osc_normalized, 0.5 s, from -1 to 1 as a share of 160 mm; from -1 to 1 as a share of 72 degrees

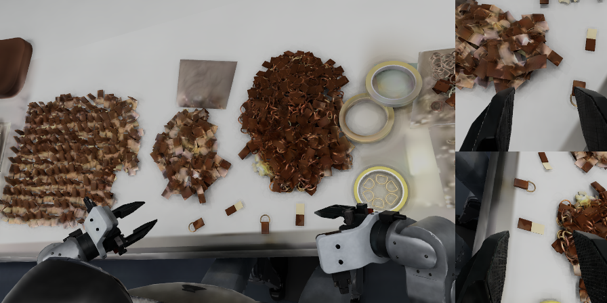R 157 -141 119, 8 78 -62, 92 18 36, 44. L 155 197 115, 59 -51 -62, -70 -71 -7, 42. Camera 133 -208 705, 23 38 -90, 11 -93 -36

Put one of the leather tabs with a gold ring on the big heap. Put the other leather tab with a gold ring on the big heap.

[-0.015, 0.314, -0.112, -0.222, -0.063, 0.449, 0.11, -0.036, -0.231, -0.205, 0.113, 0.131, -0.150, 0.13]
